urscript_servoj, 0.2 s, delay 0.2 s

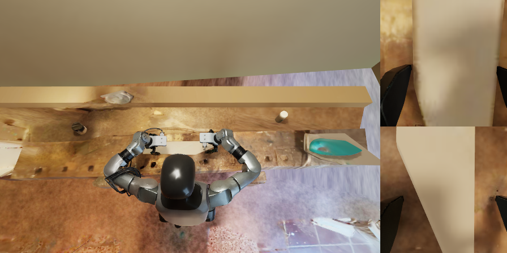R joints -63 -62 44 -11 22 37 70, 265 -98 19, -3 50 -87, 100 3 -2, 82. L joints -56 78 -43 -22 -22 42 -68, 244 150 12, 1 -39 -92, -100 -2 0, 74. Camera -40 -36 1045, 37 2 -93, 4 -100 -1
servoj([-1.0925, -1.0738, 0.7704, -0.1998, 0.3771, 0.6467, 1.2208]) # right
rq_move(0) # right
servoj([-0.9793, 1.3691, -0.7452, -0.3836, -0.3882, 0.7403, -1.1911]) # left
rq_move(25) # left

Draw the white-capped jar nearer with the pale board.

servoj([-1.0910, -1.0747, 0.7712, -0.2038, 0.3784, 0.6473, 1.2214]) # right
servoj([-1.0043, 1.3775, -0.7387, -0.3928, -0.3954, 0.7739, -1.2156]) # left
rq_move(85) # left
